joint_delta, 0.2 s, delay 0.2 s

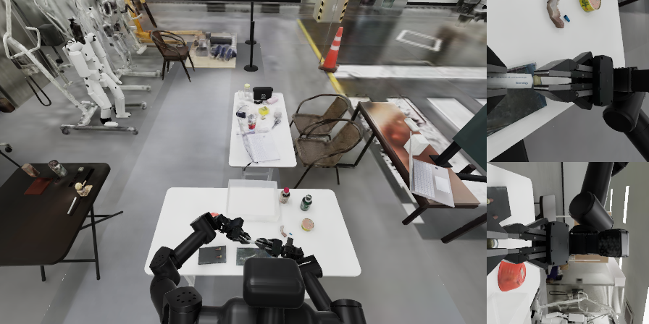R joints -5 -16 26 -73 -20 -22 56, 403 -7 134, 27 96 3, 96 -27 0, 10. L joints -38 36 -59 -77 16 0 -68, 419 53 112, -22 -77 -60, -96 27 0, 17. Camera -51 77 1263, 68 1 -74, 4 -100 2

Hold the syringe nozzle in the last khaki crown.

R500500500500500500500490 L500539502493485522512483
